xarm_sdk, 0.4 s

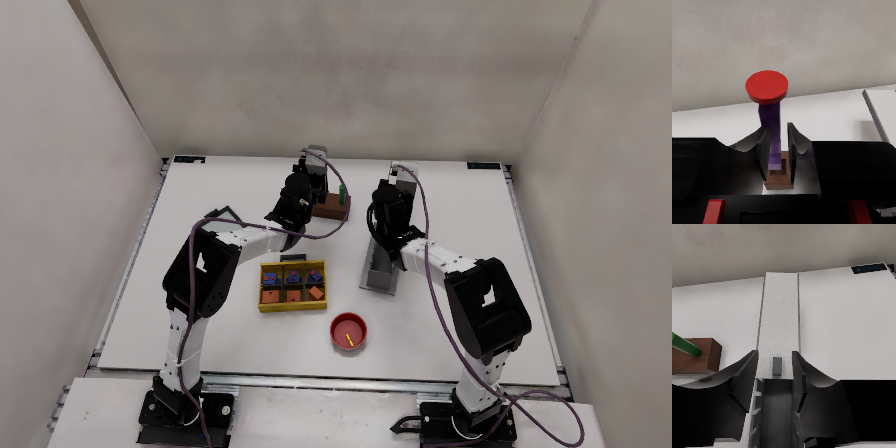R 499 -156 170, 95 -18 -26, -18 -98 0, 33. L 570 47 195, 99 -15 -2, -15 -99 -1, 18. Camera -127 -36 968, 56 3 -83, 4 -100 -1
right.set_servo_cartesian([498.7, -156.5, 170.1, -179.6, -74.8, -11.0])
right.set_gripper_position(328)
left.set_servo_cartesian([569.6, 47.3, 194.8, -148.4, -88.4, -40.3])
left.set_gripper_position(177)

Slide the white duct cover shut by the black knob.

right.set_servo_cartesian([498.8, -156.4, 165.9, -179.7, -74.5, -11.2])
right.set_gripper_position(335)
left.set_servo_cartesian([570.7, 46.3, 197.8, -156.7, -88.7, -31.8])
left.set_gripper_position(0)
